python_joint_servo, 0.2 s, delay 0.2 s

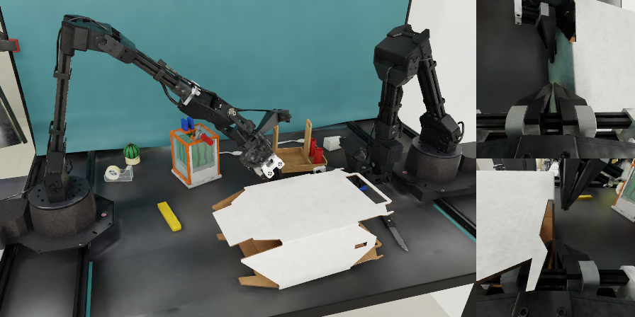R joints 11 32 63 7 -84 0, -56 -82 48, -9 98 -18, 100 9 1, 2. L joints 1 16 25 -49 21 34, -41 -20 90, -25 -57 -78, -94 -6 35, 0. Camera -811 277 627, 84 -21 -49, -24 -97 0
right.servo_j([0.200, 0.558, 1.093, 0.120, -1.471, -0.005])
right.gripper.move(0.002)
left.servo_j([0.025, 0.272, 0.431, -0.860, 0.362, 0.602])
left.gripper.move(0.000)

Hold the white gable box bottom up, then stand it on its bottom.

right.servo_j([0.205, 0.537, 1.082, 0.127, -1.466, -0.011])
right.gripper.move(0.000)
